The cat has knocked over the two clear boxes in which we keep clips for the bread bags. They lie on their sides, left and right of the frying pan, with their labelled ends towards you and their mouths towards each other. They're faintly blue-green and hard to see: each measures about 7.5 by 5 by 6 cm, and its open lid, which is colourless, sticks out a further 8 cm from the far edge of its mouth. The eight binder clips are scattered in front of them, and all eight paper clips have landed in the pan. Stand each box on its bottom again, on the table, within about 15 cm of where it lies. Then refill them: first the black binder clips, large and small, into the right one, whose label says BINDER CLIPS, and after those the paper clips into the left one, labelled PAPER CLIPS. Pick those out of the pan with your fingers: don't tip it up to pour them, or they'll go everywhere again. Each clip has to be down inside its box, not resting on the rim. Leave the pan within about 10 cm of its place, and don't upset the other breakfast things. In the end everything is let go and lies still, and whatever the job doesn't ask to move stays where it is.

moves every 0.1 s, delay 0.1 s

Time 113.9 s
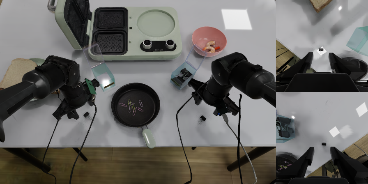C562 R557657319506600502576497435046 L458660319500600499565501576044

R497511489496503506500
R496511489495503506500
R496510490496504505500
R495508492496504504500
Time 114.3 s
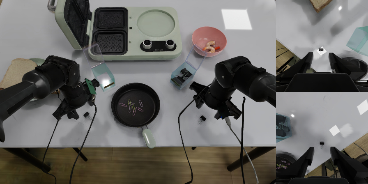C562 R557658317504600500576497435046 L458660319500600499565501576044

R495507494497504504500
R495507495497504504500
R494507496497504504500
R494507496497504504500
R494507496497504504500
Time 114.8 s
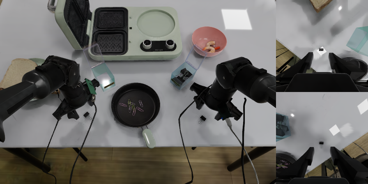C562 R557658317503600500575498434046 L458660319500600499565501576044

R496506496497503503500
R498505497498502501500
R499504498
R499503499
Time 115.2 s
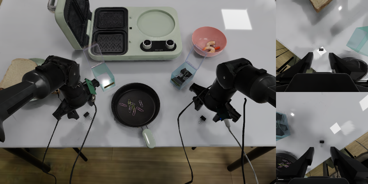C562 R556659316500600498574498433046 L458660319500600499565501576044

hold
hold
hold
hold
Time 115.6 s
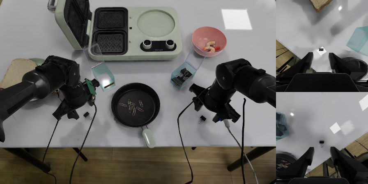C562 R556660316501600498574498432046 L458660319500600499565501576044

R500509502500501500488
R501517503500503500488
R501520504500504500495
R501514504500504500500
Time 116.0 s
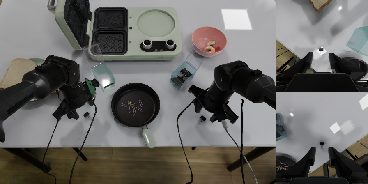C562 R556664316501600497572498431034 L458660319500600499565501576044

R501511503
R501509502
R502509501
R502509501
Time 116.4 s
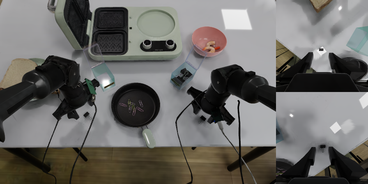C562 R556668317501600497571497430034 L458660319500600499565501576044

R502508501
R502506501
R502503501
R501501501
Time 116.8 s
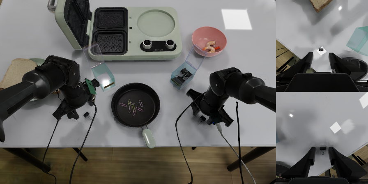C562 R556670317501600498571498430034 L458660319500600499565501576044

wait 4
R502501500
R501503500
R501503500
R500502500
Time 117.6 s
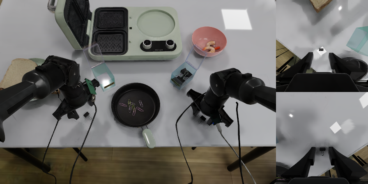C562 R556671317501600497571498429034 L458660319500600499565501576044

R500501500500500500475
R500501500500500500475
R501501499500500500488
R501501499500500500493
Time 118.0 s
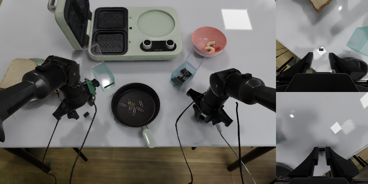C562 R556671317500600499571499429017 L458660319500600499565501576044

R501501499500500500494
R501501499499500500494
R501501498
hold
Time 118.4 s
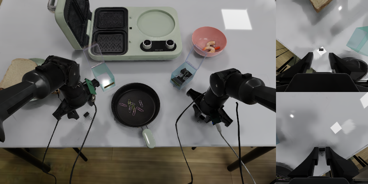C562 R556671317500600498571499429017 L458660319500600499565501576044

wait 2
R500483502501496499490
R499464505502492499490
R497460511504485498490
R494463518507479497490
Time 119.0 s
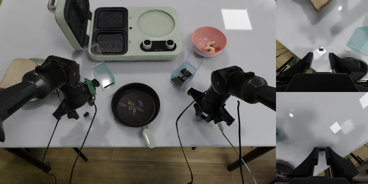C562 R556665318501600498574499433017 L458660319500600499565501576044

R493472520507476495490
R493476520508475495490
R493477521508475495490
R492477521508475494490
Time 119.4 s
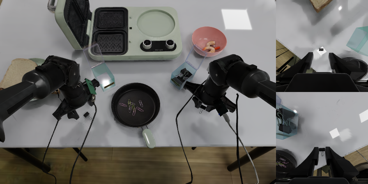C562 R554659323504600505589499454017 L458660319500600499565501576044

R492476523508475494490
R492476523508475493490
R492477523508475493490
R493478523508475492490
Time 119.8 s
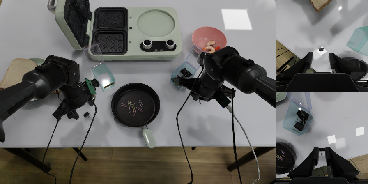C562 R552654329507599512598496478017 L458660319500600499565501576044

R493477524508476492490
R492476525508476491490
R492476525508476491490
R492477526507476490490
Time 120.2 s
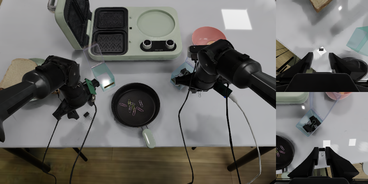C562 R550650335511598519599488503017 L458660319500600499565501576044

R491478526507476490490
R491479527507476489490
R491481527506476489490
R491483528506476488490
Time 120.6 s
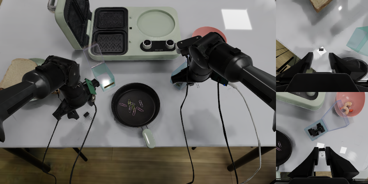C562 R547647341515596525593478528017 L458660319500600499565501576044

R492485527505478488490
R492486526505481489490
R493486523505484491490
R494485520505487493490
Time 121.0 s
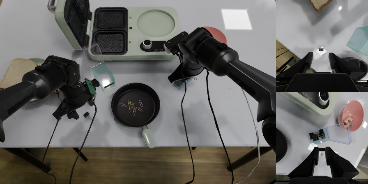C562 R545649348520594528583469547017 L458660319500600499565501576044

R495485517505489494490
R495484516505490495490
R496484516505490495490
R496483516506490495490
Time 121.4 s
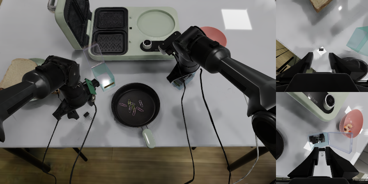C562 R544650351522593528576465555017 L458660319500600499565501576044

R496483514506492495490
R497482512506494497490
R497481510506496498490
R497480509506497499490
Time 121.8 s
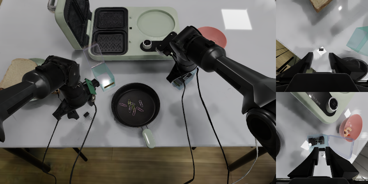C562 R543651352523593529571463559017 L458660319500600499565501576044

R498479508506498499490
R498479508506498499490
R498480508507498499490
R499483506506498500490
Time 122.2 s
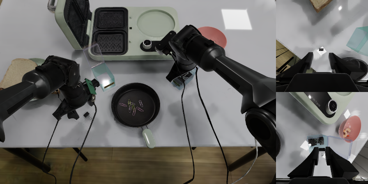C562 R543649353524592531571461559017 L458660319500600499565501576044

R499486504504499500490
R499491503503499501490
R499496502
hold
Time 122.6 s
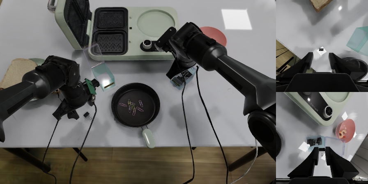C562 R543646354524591534570460559017 L458660319500600499565501576044

hold
hold
hold
hold
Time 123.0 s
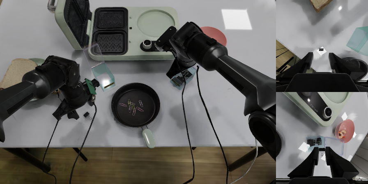C562 R542646355523591535570460559017 L458660319500600499565501576044

hold
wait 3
R498509502500502500490
R497517504
R497518504
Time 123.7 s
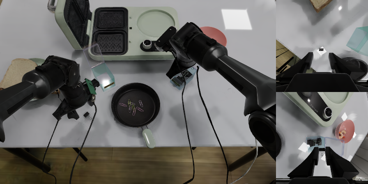C562 R542647355523591536570459558017 L458660319500600499565501576044

R497522503
R497520501499502500490
R497519501
R498515500
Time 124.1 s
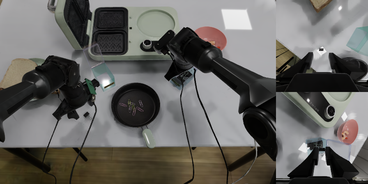C562 R542652356524591535571459558017 L458660319500600499565501576044

R498513500
R498512499
R498513499
R499514499
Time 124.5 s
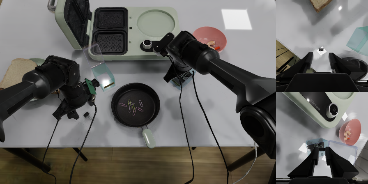C562 R542655356524591535571459557017 L458660319500600499565501576044

R499514499
R499511499
R499508499
R499506499
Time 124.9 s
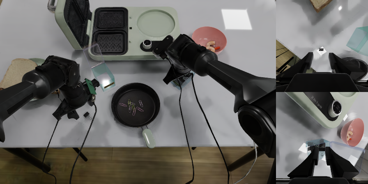C562 R542657356524591535571459557017 L458660319500600499565501576044

R499506498499501500514
R499504498
R499502499
R500501499500500500491
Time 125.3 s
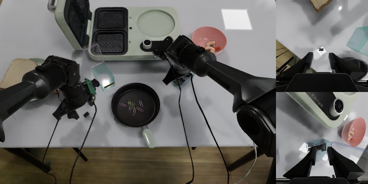C562 R541658356524591535571460557029 L458660319500600499565501576044

R500501500500500500491
hold
hold
hold
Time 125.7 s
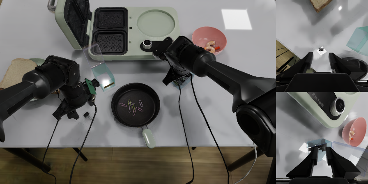C562 R541659356524591534571460557021 L458660319500600499565501576044

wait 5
R501485499 L501509500500500500488
R501470499501501502500 L502517500500500500488
R502458498 L503522500500500500495
R512463488499503504500 L503522501
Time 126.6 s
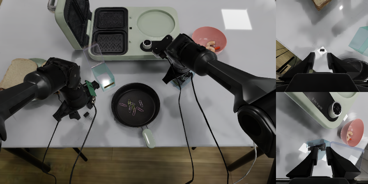C562 R541653356523591536572460557021 L458664318499600498565502576033

R524474477496504505500 L503520502
R532485471494505506500 L503519501
R525492476495504504500 L503514501
R524495476495505505540 L503508501
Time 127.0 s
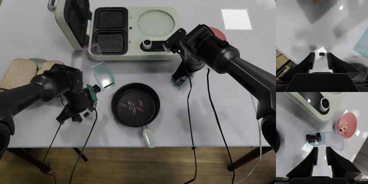C562 R549645349520593531576465555021 L458670318499600498565502576033

R525496472495506505540 L503504501
R530497469494507506535 L503503500
R530497468495508507515 L503502500
R530498468496509507505 L502502500
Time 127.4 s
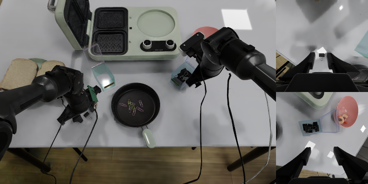C562 R559643340518595526582471550070 L458671319499600499565502576033

R529498468496509508500
R518500479497506506500
R518501480498507507500
R521502476498509507500
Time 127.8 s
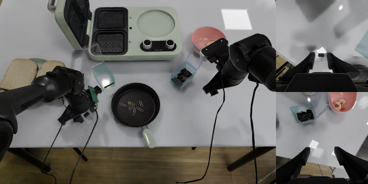C562 R568641332515596523587477543070 L458671319500600499565501576033

R527502471498511508500
R517503481498507507500
R516503481499509507500 L500501500
R518503479500510508500 L500502500
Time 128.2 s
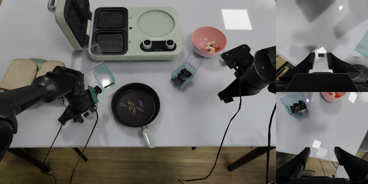C562 R576640324512597521592482533070 L458671319500600499565501576033

R520503477500512508500 L500503500
R514504483500509507500 L500502500
R510505487500508506500
R508505490500507506500 L500502499
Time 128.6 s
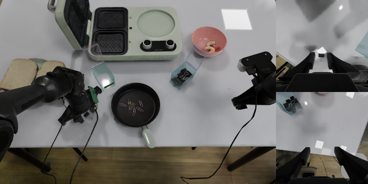C562 R584638317510597522596485522070 L458671319499600499565501576033

R507506492500507506500 L500502499
R505506493499506505500 L500502499
R503506495499505505500 L500502499
R502507496499505505500 L500502499
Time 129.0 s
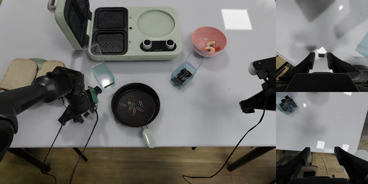C562 R587637314510597523598487515070 L458671319499600499565501576033

R501507496499504505500 L500502499
R501507496499504505500 L500502499
R501507497499504505500
R499508499499503505500 L500502499500500500475
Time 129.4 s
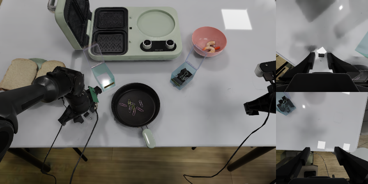C562 R590637312509597524599488511070 L458671319499600499565501576033

R497508501499502505500 L500502499500500500475
R496508502499501505500 L499502498499500500488
R495508503499501504500 L499501497499500500493
R495508504498501504500 L498501497499500500493
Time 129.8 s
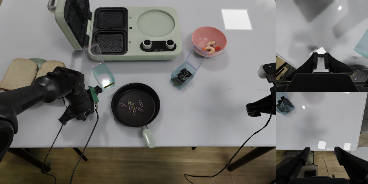C562 R590637311509597524599489510070 L459671319500600500565500576016

R495507504498501504500 L498501497499500501493
R496507503498500503500 L498502497
R498505503 L498502497
R499502502 L499501497
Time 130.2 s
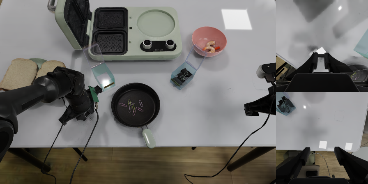C562 R589639311506597523599491509070 L459671319500600500565500576016

L499501497
L498502497
L499502497
L499501497
L498501497
L505481500500501500490
L511461503501503500490
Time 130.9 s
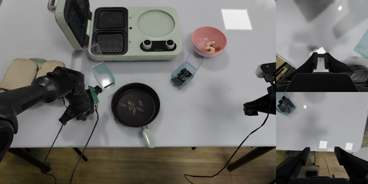C562 R589639312506597522599492510070 L459671319500600500565500576016

L523458509504505499490
L531460517507506498490
L536468520508507498490
L524476515506505499490
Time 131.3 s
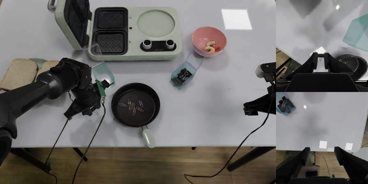C562 R589639312506597522599492510070 L468662322502600503569496572016

L524479516506504499490
L527478518507504499490
L533475521509505498490
L523478517507504498490
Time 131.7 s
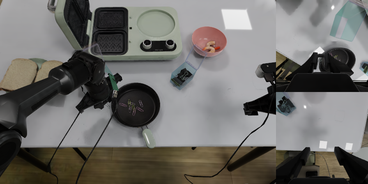C562 R589639312506597522599492510070 L478658326504600508572492569016

L524478517507504498490
L529477519508504498490
L536475522509504497490
L526477518508503498490
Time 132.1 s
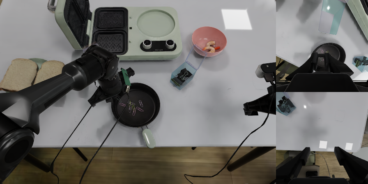C562 R589639312506597522599492510070 L488656330507599512575487565016

L526477519508503497490
L529476521509503497490
L536473524510503496490
L526475519509502497490
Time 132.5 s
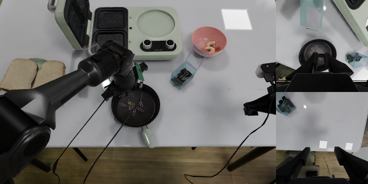C562 R589639312506597522599492510070 L497654335509598516576483563016

L527473519509502496490
L530471521510501495490
L537468525511502494490
L527469519510501495490
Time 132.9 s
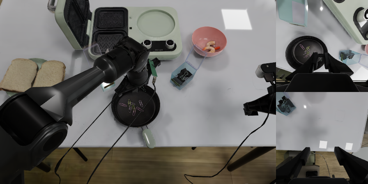C562 R589639312506597522599492510070 L507654339511598519576479561016

L527468519511501494490
L530466522512501493490
L537462526513501492490
L527464520511501493490
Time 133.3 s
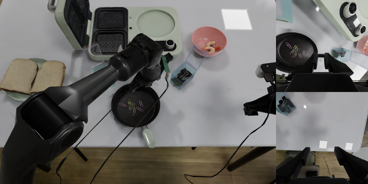C562 R589639312506597522599492510070 L517653344515596524576473559016

L527462519512501492490
L531459522513500491490
L536457524514500490490
L528457520513500491490
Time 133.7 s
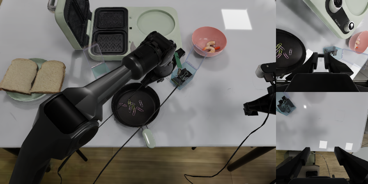C562 R589639312506597522599492510070 L527652349520594529575467558016

L523457517513500491490
L520455518513500490490
L519453518513500490490
L518452517513500490490
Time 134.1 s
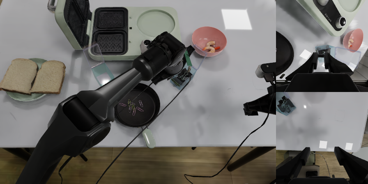C562 R589639312506597522599492510070 L534653352524592532573461556016

L515452515513500491490
L513452513512500491490
L511451513512500492490
L510450513512500492490
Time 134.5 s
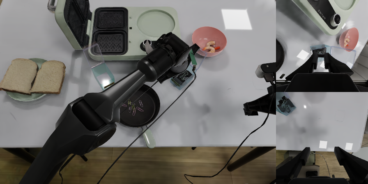C562 R589639312506597522599492510070 L538653353526590535572458555016

L510450513512500491490
L510449513512500491490
L508449512512500492490
L505449510511500493490
